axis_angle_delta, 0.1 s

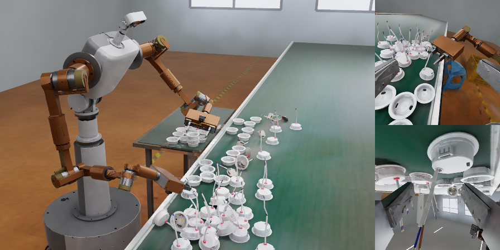R 469 -295 67, 52 68 -52, -79 61 0, 49. L 442 -61 215, 9 -98 -20, -97 -13 21, 84. Camera 991 -1671 874, -33 88 -34, 94 35 0

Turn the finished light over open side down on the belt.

right position: -2.0 -2.6 1.8; rotation: -0.75 0.63 -0.20 0.5; gripper: 6.0
left position: 0.0 0.0 0.0; rotation: -0.14 -0.04 0.99 0.1; gripper: 8.4
